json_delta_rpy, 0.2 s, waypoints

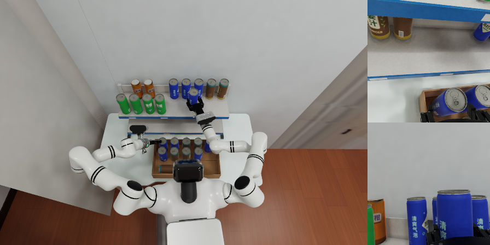R 549 -61 408, 96 29 0, 29 -96 -3, 56. L 387 188 200, 47 -28 -84, -18 -96 22, 61. Camera -150 29 1319, 51 -2 -86, -5 -100 0

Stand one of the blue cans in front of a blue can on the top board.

{"right": {"position": {"x": 17.5, "y": 29.2, "z": 0.0}, "rotation": {"roll": -0.7, "pitch": -0.1, "yaw": -10.4}, "grip": 0.23}, "left": {"position": {"x": -7.0, "y": -19.7, "z": -14.0}, "rotation": {"roll": 7.8, "pitch": -4.4, "yaw": -7.4}, "grip": 1.00}}
